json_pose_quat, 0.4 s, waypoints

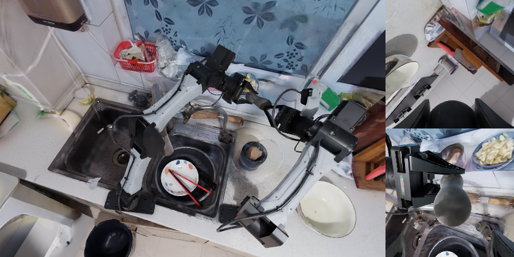R 249 -240 553, 76 49 -43, 24 -82 -52, 69. L 350 -186 492, 1 -88 -47, 62 -36 70, 36. Camera -155 -16 1065, 52 3 -85, 11 -99 3
{"right": {"position": [0.249, -0.240, 0.553], "rotation": [0.300, -0.845, 0.016, -0.441], "gripper": 0.069}, "left": {"position": [0.350, -0.186, 0.492], "rotation": [0.487, 0.810, 0.283, -0.161], "gripper": 0.036}}

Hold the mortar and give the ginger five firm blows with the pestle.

{"right": {"rotation": [0.300, -0.845, 0.015, -0.442], "gripper": 0.070}, "left": {"position": [0.351, -0.186, 0.483], "rotation": [0.474, 0.814, 0.291, -0.167], "gripper": 0.000}}
